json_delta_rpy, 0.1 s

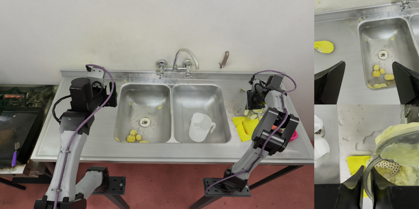R 391 -452 102, 51 6 -86, 7 -100 -3, 10. L 299 258 328, 91 -15 -39, -16 -99 0, 82. Camera -190 47 964, 56 0 -83, 1 -100 1

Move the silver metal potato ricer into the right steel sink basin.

{"right": {"position": {"x": -0.8, "y": 0.2, "z": -0.9}, "rotation": {"roll": 0.1, "pitch": 0.1, "yaw": 0.0}, "grip": 0.00}, "left": {"grip": 0.96}}
